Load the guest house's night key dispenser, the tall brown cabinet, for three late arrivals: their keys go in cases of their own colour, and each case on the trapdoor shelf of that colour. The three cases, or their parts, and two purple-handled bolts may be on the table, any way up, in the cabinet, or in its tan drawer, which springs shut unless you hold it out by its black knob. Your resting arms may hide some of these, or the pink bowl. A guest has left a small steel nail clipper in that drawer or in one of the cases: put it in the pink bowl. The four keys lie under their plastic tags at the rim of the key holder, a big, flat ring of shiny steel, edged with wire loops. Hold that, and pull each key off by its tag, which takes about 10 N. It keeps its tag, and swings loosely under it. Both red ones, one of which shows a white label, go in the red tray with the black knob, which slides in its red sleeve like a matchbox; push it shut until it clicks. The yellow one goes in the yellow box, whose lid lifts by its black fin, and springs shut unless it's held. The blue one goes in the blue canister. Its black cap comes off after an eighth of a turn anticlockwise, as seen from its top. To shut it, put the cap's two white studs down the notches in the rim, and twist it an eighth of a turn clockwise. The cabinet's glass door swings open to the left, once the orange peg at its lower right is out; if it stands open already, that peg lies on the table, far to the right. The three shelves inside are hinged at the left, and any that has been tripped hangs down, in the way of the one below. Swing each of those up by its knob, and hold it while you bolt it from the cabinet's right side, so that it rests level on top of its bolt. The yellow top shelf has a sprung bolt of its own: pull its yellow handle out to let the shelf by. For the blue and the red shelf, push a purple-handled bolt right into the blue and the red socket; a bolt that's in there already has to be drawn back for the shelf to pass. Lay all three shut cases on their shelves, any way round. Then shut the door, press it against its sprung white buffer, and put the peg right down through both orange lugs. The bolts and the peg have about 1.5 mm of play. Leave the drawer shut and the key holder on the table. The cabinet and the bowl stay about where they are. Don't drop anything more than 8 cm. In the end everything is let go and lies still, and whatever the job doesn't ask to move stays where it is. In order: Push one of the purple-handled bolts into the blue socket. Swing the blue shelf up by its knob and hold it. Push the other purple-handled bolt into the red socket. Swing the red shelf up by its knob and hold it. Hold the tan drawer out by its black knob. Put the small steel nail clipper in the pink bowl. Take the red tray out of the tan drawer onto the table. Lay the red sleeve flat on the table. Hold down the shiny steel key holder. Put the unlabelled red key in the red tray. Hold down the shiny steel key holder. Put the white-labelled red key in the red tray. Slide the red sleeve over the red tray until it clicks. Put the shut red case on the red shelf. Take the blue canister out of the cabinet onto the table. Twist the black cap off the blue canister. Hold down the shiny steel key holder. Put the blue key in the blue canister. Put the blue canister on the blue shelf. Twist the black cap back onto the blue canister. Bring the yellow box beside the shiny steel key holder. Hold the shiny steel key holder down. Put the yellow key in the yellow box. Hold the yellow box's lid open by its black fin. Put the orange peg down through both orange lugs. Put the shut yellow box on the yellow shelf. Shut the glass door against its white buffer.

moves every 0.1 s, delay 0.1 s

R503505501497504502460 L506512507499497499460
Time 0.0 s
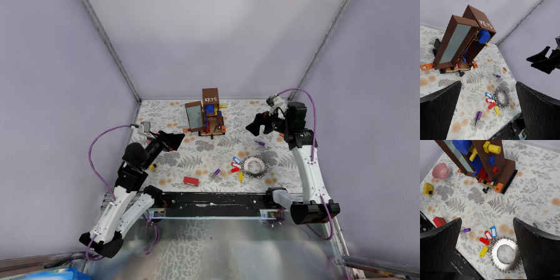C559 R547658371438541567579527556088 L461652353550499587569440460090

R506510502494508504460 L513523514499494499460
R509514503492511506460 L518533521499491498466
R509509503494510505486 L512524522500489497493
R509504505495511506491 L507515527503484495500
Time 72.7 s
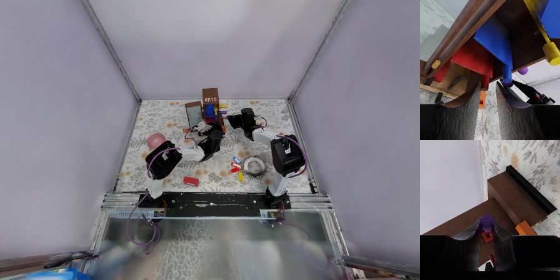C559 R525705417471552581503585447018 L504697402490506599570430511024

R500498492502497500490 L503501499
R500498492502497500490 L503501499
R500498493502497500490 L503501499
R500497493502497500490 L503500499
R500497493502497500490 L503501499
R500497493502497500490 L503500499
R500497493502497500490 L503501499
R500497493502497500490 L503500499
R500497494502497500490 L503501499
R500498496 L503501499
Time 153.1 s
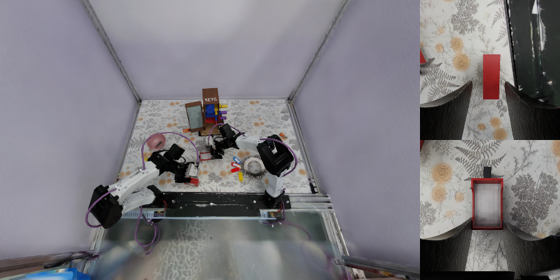C559 R494730363422562490486498599048 L470721322564576488481500402053

R501516497 L503523497
R502512496 L502514500
R503509495 L501505501499497499460
R504508494 L499505500499497500460
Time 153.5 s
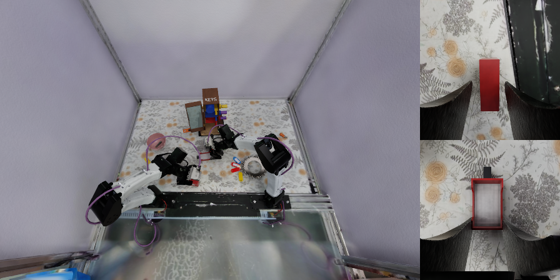C559 R493732364422562490485498599048 L471726322564576487479501402048

R505509494498501498490 L497506497498498501460
R505509493497501498490 L497506497498498501471
R505509494497501498490 L497506496498498501471
R506509493497501498490 L497506496498498501471
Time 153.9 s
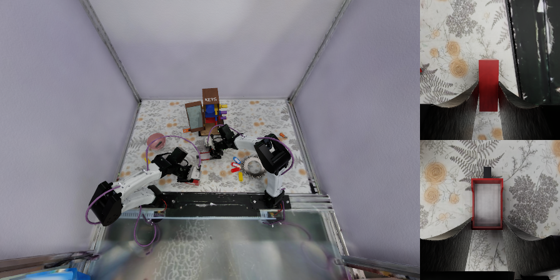C559 R492732364422562490485497599048 L472726322564576488480502402029

R506509493497501498522 L497506496498498501490
R505509493497501498522 L497506497498498501490
R506509493497501498521 L497506497497498501490
R506510493497501497500 L496506497
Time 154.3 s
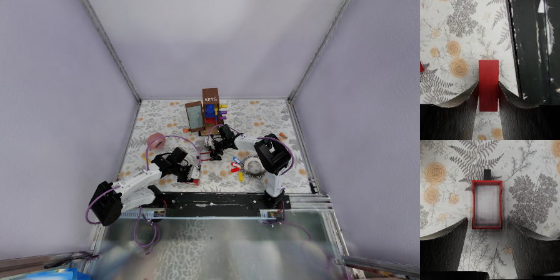C559 R492732364422561490485497599068 L472726322564576488481502402029

R506510493497501497500 L496506496
R506510493497501497500 L497506496
R506510493497501497500 L497506496
R506510493497501497500 L497506496
R506510493497501497500 L497506496
R510495497498501498500 L497506496
R513480501499501499500 L497506496
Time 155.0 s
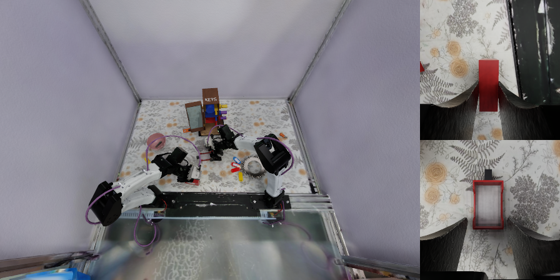C559 R492732363422562490485498599069 L472726322564576489481501402029

R513469506501501500500 L496506495
R515456507 L498486497499500500490
R516444510504500503500 L499467499500500499490
R525457504501507500460 L498469499492498500490
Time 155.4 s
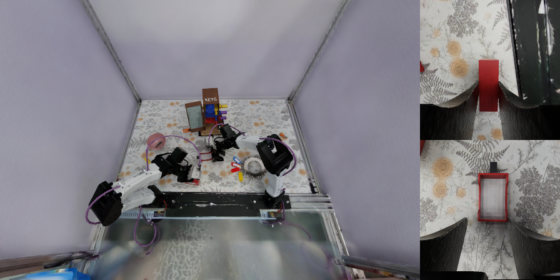C559 R496730362424564489487502599069 L472725322564576488481500402029

R534475495497513496460 L501474502486496499490
R529490491496512496460 L500486500486496499490
R534500490493517493469 L499495493481497499490
R536501494493521491474 L501492491480497497490
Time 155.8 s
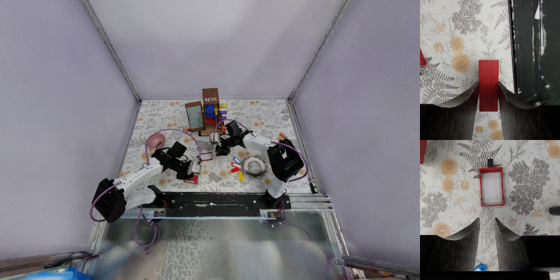C559 R503722362424565494495503600018 L471721324562576484487490401029

R542499495492526490490 L504489494477496495490
R545495496493528489500 L505488495475495495490
R545495497493528489500 L506487494474495494490
R546499496492528489500 L506486493474495493490
